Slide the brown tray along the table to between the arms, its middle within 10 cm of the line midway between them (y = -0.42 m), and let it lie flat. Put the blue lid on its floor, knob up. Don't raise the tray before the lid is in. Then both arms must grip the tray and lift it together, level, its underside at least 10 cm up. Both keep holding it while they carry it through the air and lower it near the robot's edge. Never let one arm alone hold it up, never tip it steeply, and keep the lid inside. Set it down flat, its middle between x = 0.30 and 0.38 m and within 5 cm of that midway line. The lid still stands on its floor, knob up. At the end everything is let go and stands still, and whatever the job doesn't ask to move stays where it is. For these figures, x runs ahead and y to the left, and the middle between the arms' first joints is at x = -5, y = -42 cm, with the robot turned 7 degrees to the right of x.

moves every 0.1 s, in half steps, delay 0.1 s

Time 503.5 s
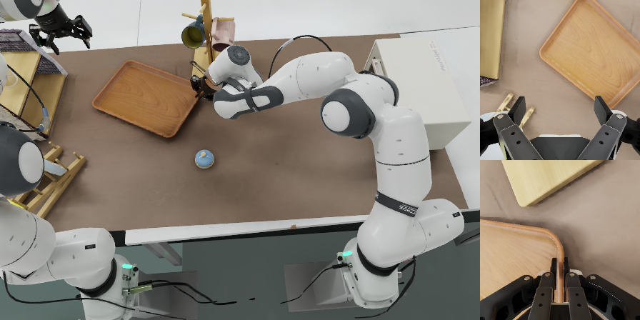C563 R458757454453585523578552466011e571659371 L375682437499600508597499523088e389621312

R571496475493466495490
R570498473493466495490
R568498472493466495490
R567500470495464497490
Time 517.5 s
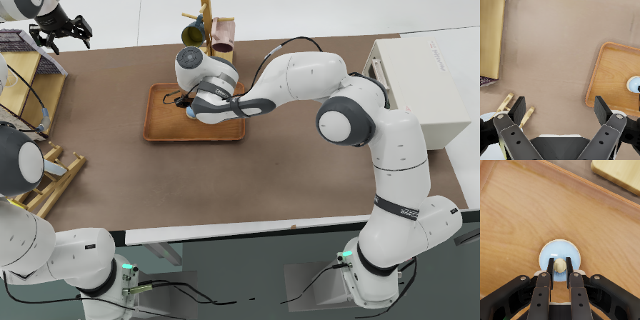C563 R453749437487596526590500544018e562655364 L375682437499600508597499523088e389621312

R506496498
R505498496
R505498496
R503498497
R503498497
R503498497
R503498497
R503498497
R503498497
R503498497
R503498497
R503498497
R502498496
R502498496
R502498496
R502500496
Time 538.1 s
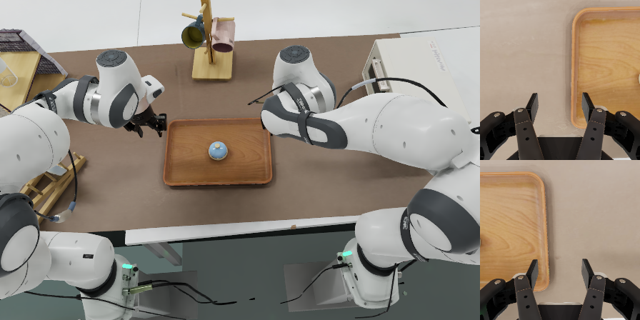C563 R530731394500600500600500501059e589619301 L425732394500600500600500500060e396618288

done
